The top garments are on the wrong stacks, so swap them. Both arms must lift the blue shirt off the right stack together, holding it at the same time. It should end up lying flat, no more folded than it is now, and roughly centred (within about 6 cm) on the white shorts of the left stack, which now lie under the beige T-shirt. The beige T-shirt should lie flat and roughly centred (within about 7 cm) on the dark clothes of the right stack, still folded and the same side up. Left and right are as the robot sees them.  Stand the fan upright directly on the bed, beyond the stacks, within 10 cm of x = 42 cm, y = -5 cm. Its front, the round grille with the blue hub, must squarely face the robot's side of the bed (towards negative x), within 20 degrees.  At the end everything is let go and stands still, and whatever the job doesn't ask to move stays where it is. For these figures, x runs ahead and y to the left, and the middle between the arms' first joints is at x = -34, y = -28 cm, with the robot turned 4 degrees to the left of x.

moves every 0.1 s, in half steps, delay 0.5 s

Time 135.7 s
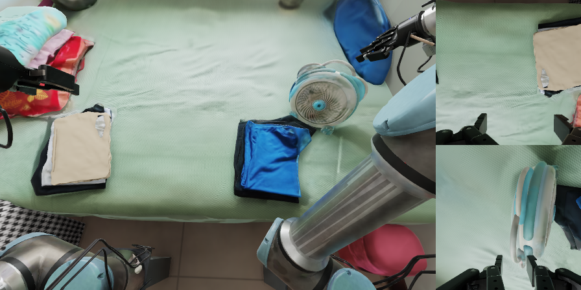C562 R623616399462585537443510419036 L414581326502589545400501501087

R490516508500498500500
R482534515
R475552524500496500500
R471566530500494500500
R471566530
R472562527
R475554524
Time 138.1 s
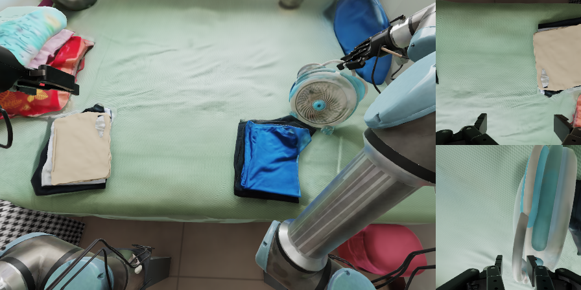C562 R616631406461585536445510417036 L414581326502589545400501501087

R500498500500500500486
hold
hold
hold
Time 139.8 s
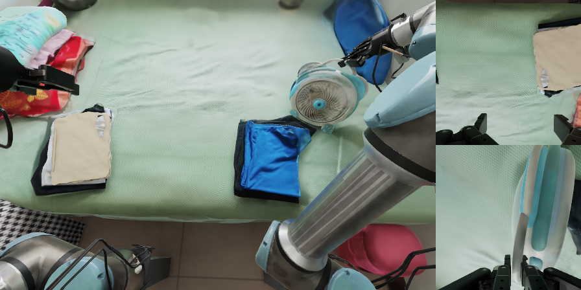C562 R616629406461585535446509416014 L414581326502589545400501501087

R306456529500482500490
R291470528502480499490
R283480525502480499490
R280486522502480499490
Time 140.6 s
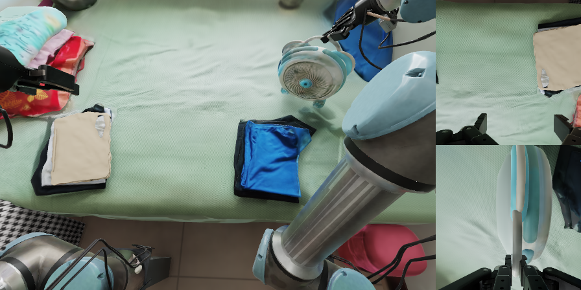C562 R592610413458585531454509412013 L414581326502589545400501501087

R283516489500480500490
R284520482498480501490
R288526474498480501490
R289528467498482501490
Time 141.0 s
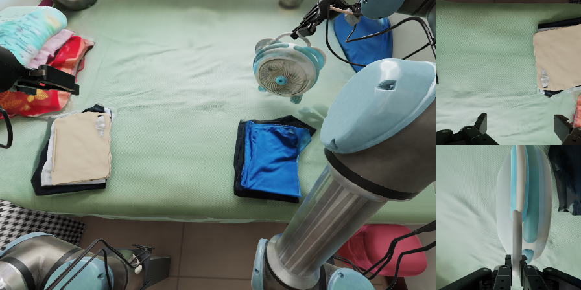C562 R566608416455585528461510408013 L414581326502589545400501501087

R294532461500482500490
R295534459500482500490
R296536456500482500490
R297536453500482500490
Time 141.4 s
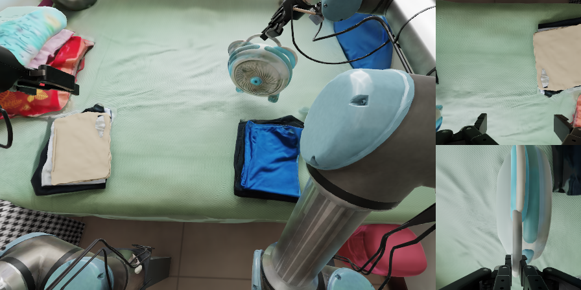C562 R536609415453585524470510405013 L414581326502589545400501501087

R297536453500482500490
R297536453500482500490
R308540464499484498490
R317542478500486500490
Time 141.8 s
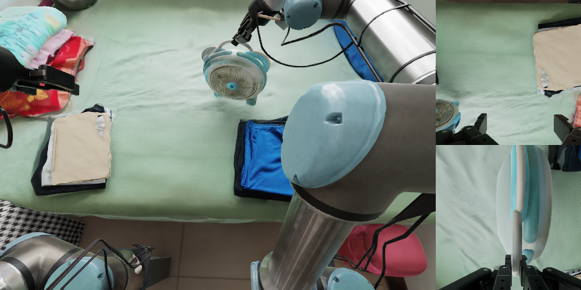C562 R514612412451585521477510403013 L414581326502589545400501501087

R349550507500490500490
R377556531500494500490
R416552555
R445546571
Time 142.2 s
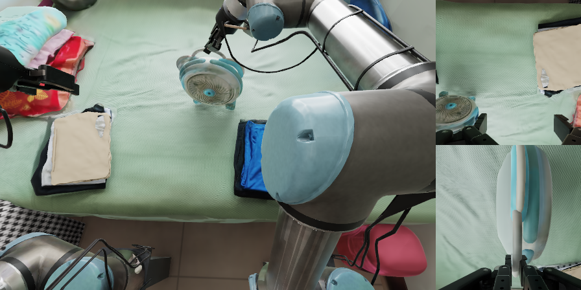C562 R490616406450585517484510402013 L414581326502589545400501501087

R471536583
R488528588
R498530586
R505532583
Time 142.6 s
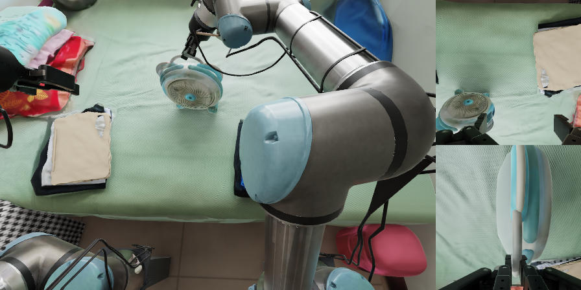C562 R469621405449585514489510401013 L414581326502589545400501501087

R507534576
R507534572
R507532566
R507532559
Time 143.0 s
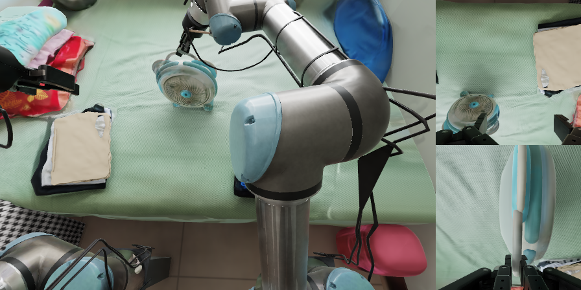C562 R462625415449584515490511401013 L414581326502589545400501501087

R505530554
R505528549
R505526547
R506524545
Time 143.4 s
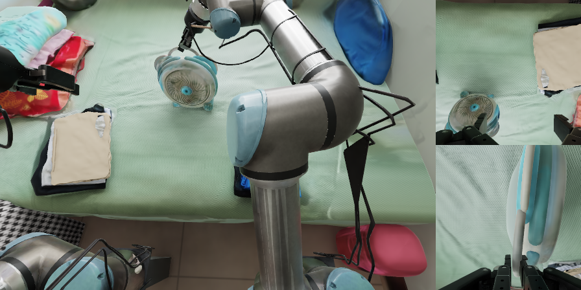C562 R463628425449585515490511401014 L414581326502589545400501501087

R504518535
R504514522
R502510512
R502506506
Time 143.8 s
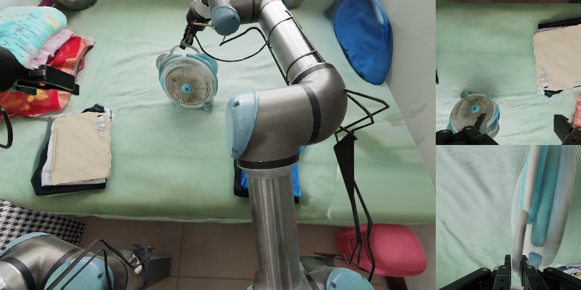C562 R464631432449585514490511401014 L414581326502589545400501501087

R501506502
R501504502
R500504500
hold
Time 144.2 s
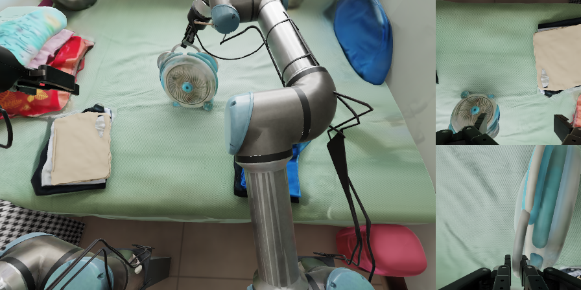C562 R464633437449585514490510401014 L414581326502589545400501501087

hold
hold
R499502498498500501526 L500500500500500500460
R499502498498500501526 L500500500500500500460
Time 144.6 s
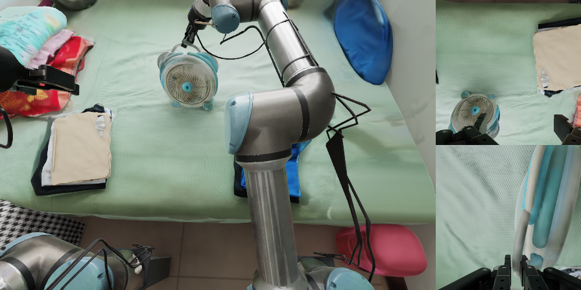C562 R464633437449585514490510401014 L414581326502589545400501501087

R500502500498500501526 L500500500500500500460
R500500500500500500526
R501498502500500500523 L500500500500500500460
R503498501502500499508 L500500500500500500471
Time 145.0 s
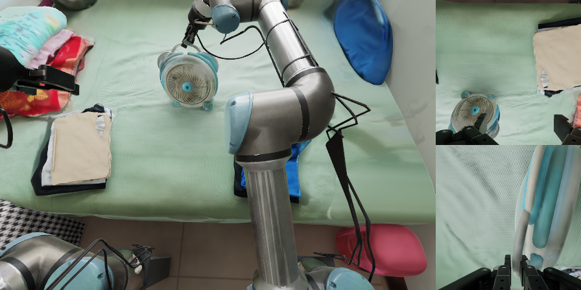C562 R464633437449585514490510401014 L414581326502589545400501501087

L500500500500500500485
L500500500500500500487
L500500500500500500493
R500496500
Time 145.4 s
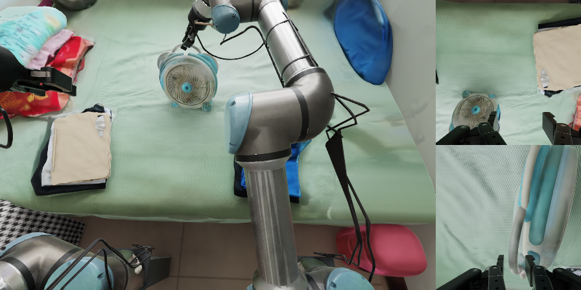C562 R464634437449585513490509401036 L414581326502589545400501501056

R500494500
R500496500
hold
hold
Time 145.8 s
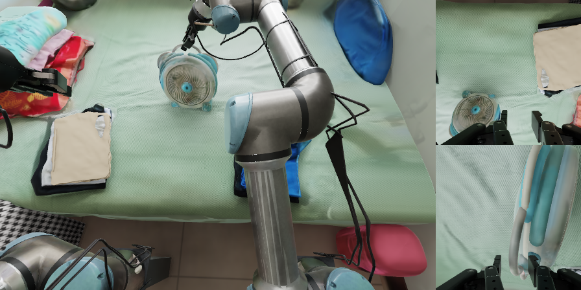C562 R464634437449585513490510401040 L414581326502589545400501501035

hold
hold
hold
R510478492
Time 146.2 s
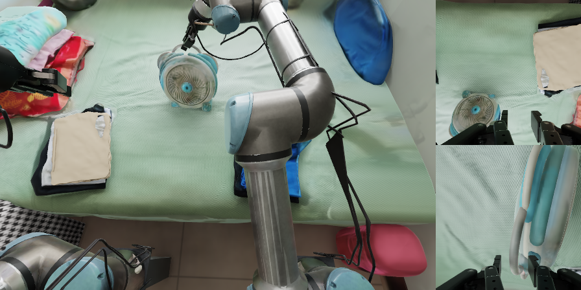C562 R465634437449585514490510401040 L414581326502589545400501501034

R520456486
R540428475
R554408467498502501500
R589416446490512502500
R619430428484522504500
R648456411476534505500
R669478397470542507500
R681494390469546507500
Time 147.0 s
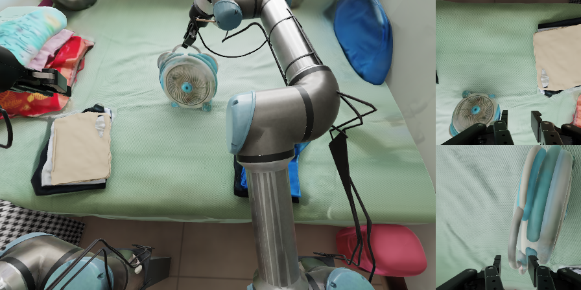C562 R467629436449585514490510401040 L414581326502589545400501501034

R686502386467550508500
R689508383465552509500
R691510382465552509500
R691510382465552509500 L522518501497502497500
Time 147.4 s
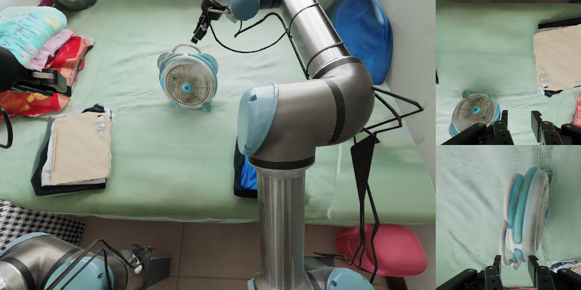C562 R480620428449585513482504402040 L414581326502589545400501501034

R691512382465552509500 L541534502493504492500
R690512381465552509500 L576562504487506488500
R690512381465552509500 L602584505483508483500
R690512381465554509500 L631608507478512476500
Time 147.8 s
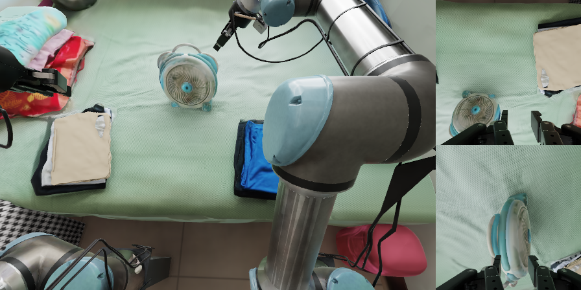C562 R502620415449585511463490408040 L414581326502589545400501501034

R691512382465554509500 L650624507475514473500
R691512382465554509500 L665636507472514470500
R691512382465554509500 L673642506472516470500
R691516382463552509500 L677646505471516468500
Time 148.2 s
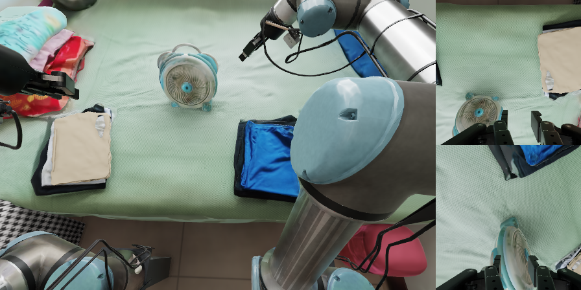C562 R523621403449585510447478418040 L417583326504590544400503502034

R691522382463552509500 L679648504471516468500
R685540383463554509500 L679648504469516469500
R681556384463554509500 L679648504469516469500
R668586389465552509500 L679648504469516469500
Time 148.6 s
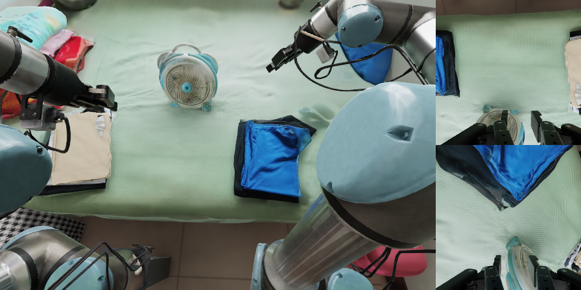C562 R549622387448585509430463439040 L435599327517593534401515507034

R657610395465552509500 L679648504469516469500
R636638405467548508500 L678648502469516469500
R620660415469546507500 L678648502471516468500
R593672429473540508500 L673652500473514472500
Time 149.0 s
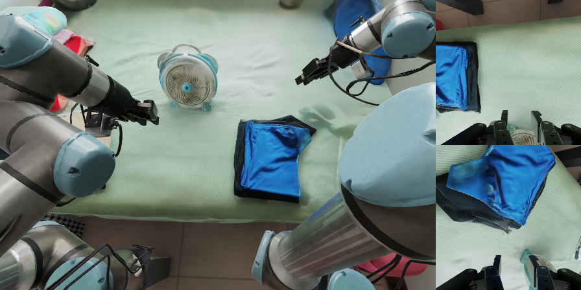C562 R572625374446584508420453462040 L456616328531593521405529511034

R574676441477534506500 L670656499476512475500
R553658453481528505500 L654654494482510481500
R539642462484522504500 L638652492486506486500
R524602474490516502500 L614636490493504492500
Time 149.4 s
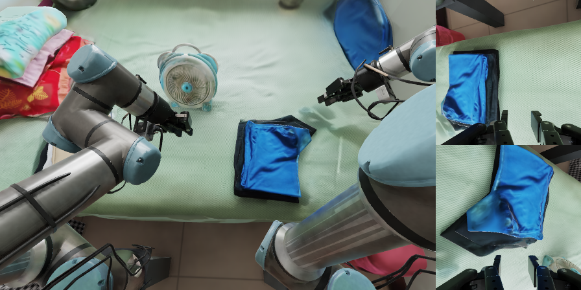C562 R590634362445583508417447484040 L475631329542590508410541512034

R515566484494510502500 L594622489494502496500
R507538491496506501500 L565586491
R504520494 L540556492
R501512497 L521532494
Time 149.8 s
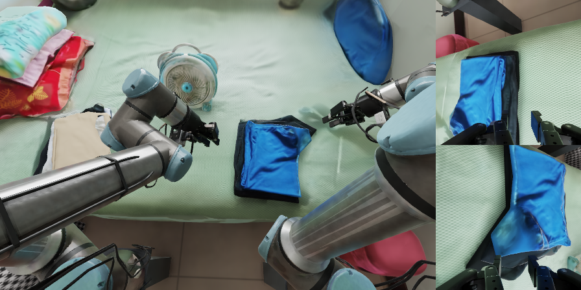C562 R601656354444583508417444505040 L499652330553584495416554512034

R501508497 L510516498
R499506498 L506508498
L502504499
hold
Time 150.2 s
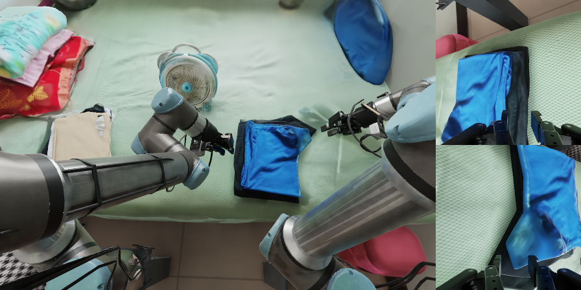C562 R604666351444583508418444511040 L510666329556583492418556511034

hold
hold
hold
R492512501 L510514498
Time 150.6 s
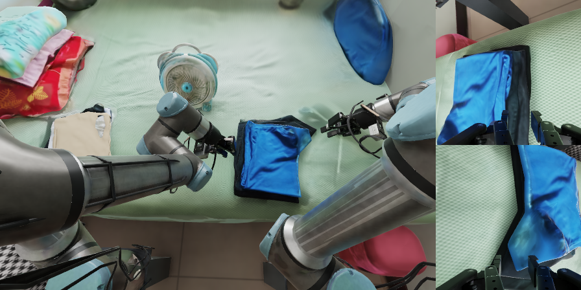C562 R604667351444582508418443512040 L512669328556583492418556511034

R483526500 L520530497
R472540500 L530546495
R466550500 L538556494502502499500
R466550500 L537554495
R468548501 L535550496
R473540502 L530542495
R475534503 L525534497
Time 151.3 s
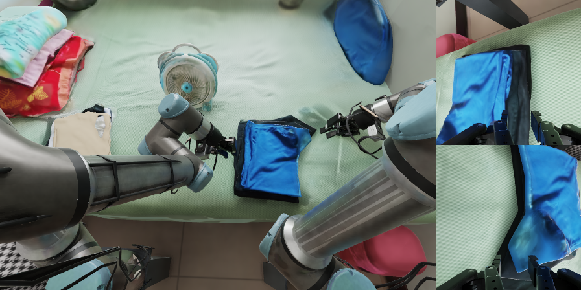C562 R603668351444582508418443512040 L513671328556583492418556511034

R480528503 L520528497
R484522504 L516522498
R488514502 L510516498
R492510503 L506510500
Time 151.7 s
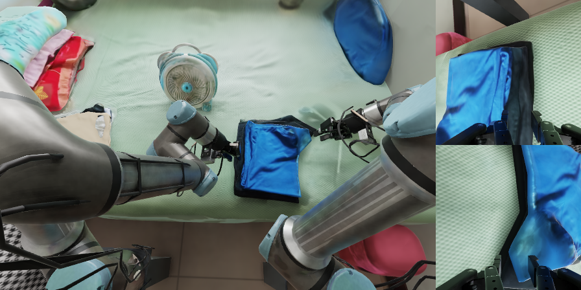C562 R600674351444583508418444512040 L517677327556583492418556512034

R494506502 L504506500
R496502501
hold
hold
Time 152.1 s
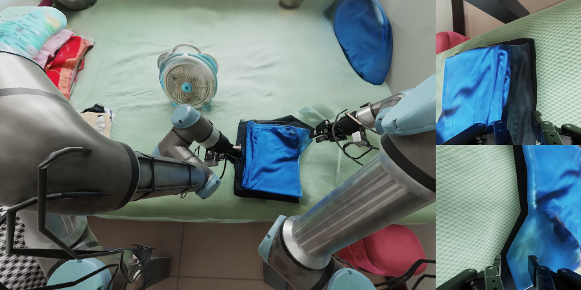C562 R597678351444583508418444512040 L520681327556583492418556512034

R498500501500500500460 L500500500498500501466
R498500501500500500460 L500500500498500501466
R500500500500500500460 L500500500498500501466
hold
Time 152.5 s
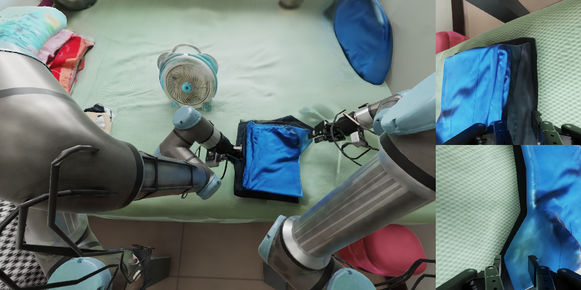C562 R596679351444583508418444512040 L521682327556583492418556512034

R502500499500500500470 L500500500500500500476
R502500499500500500483 L501500502500500500490
R501500497500500500488 L501500502500500500490
R499500498500500500488 L501500502500500500490
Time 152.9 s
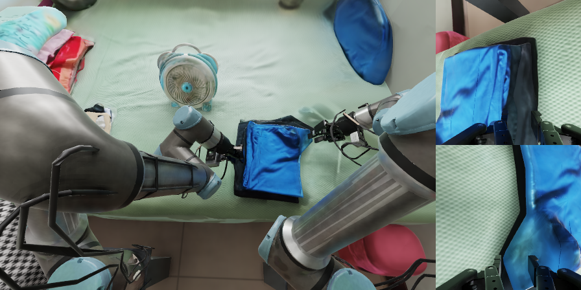C562 R596679351444582508418443512040 L521682327556583492418556512034

R499500498500500500488
hold
hold
hold
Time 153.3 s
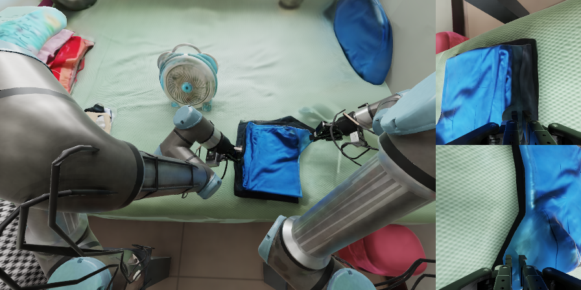C562 R596679351444582508418443512012 L521682327556583491418556512010

hold
hold
hold
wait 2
R496474501 L496474500
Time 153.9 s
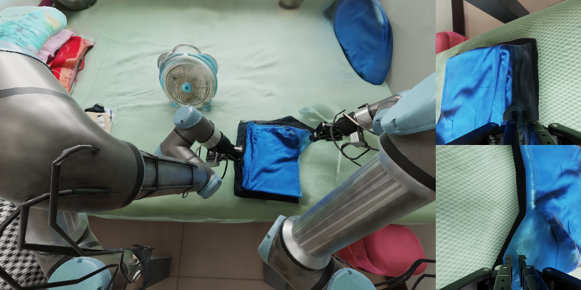C562 R596679351444582508418443512012 L521682327556583491418556512010

R492450503 L490450502
R484414504 L484412502
R479384506 L477382502
R459366509 L457366505
R440356511 L438356506
R399378516 L397378510
R362400519 L360402513
